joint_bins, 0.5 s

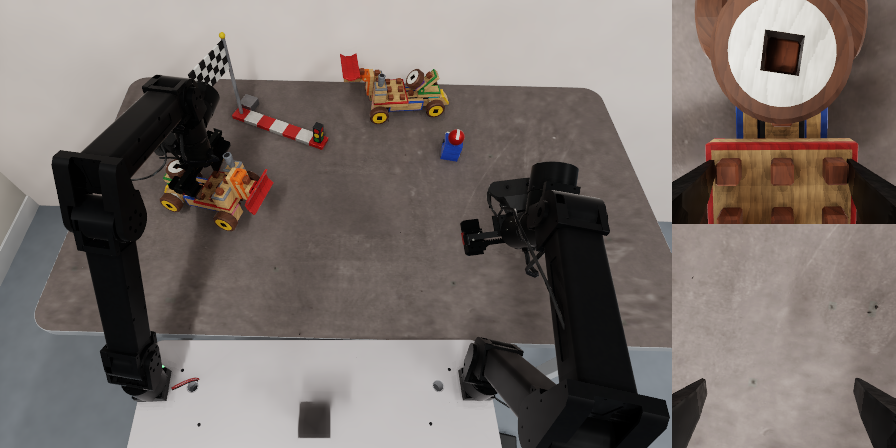R joints -12 59 54 -61 -9 -19, 233 -334 173, 42 6 -91, 14 -99 0, 87. L joints -11 120 107 -74 -5 -80, 407 245 108, 2 7 -100, 94 -35 -1, 77. Camera -142 -32 836, 52 -1 -86, 0 -100 1

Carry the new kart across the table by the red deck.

128 128 128 128 128 128 255 146 130 129 123 120 73 104
